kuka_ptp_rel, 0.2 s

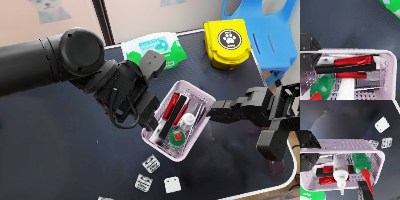R joints -39 -87 62 -133 10 -8 43, 330 -152 150, 20 53 -83, 57 63 54, 9. L joints 75 148 67 -105 155 55 45, 322 30 147, -12 -13 -99, -66 -73 17, 3. Camera 161 45 815, 33 -4 -94, -13 -99 0

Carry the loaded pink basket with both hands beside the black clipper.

R: PTP_REL {A1 1.40, A2 -8.91, A3 1.65, A4 0.35, A5 0.54, A6 -7.30, A7 -6.48}
R: GRIP(0.0)
L: PTP_REL {A1 0.40, A2 5.09, A3 -0.06, A4 -2.55, A5 4.07, A6 -7.10, A7 3.31}
L: GRIP(0.0)
